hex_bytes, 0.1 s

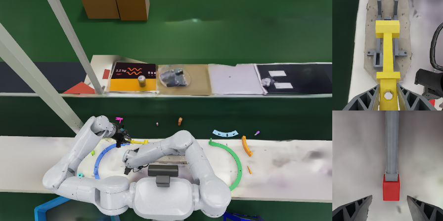R -270 1276 375, -27 96 11, -35 1 -94, 37. L -252 1124 482, 53 85 -1, -1 0 -100, 18. Camera 1317, -2 85 53, 100 2 0

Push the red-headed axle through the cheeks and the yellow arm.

8007FC817800800800914800800800800800800FFF
